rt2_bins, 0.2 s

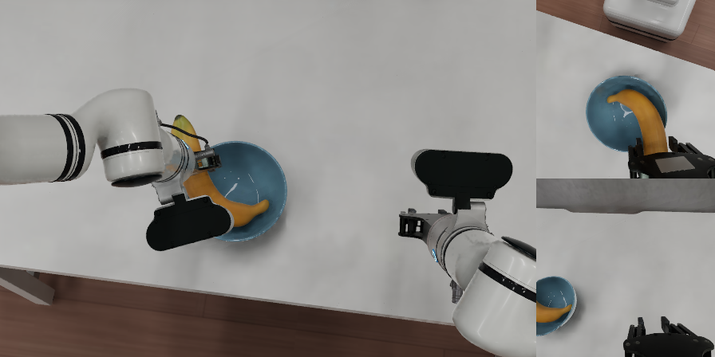R 364 -167 177, 42 4 -91, 9 -100 0, 31. L 411 148 107, 26 -4 -96, -37 92 -14, 47. Camera 95 0 1091, 31 4 -95, 13 -99 0

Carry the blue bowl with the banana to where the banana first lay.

0 128 128 128 128 128 128 120 128 128 129 128 128 128 56
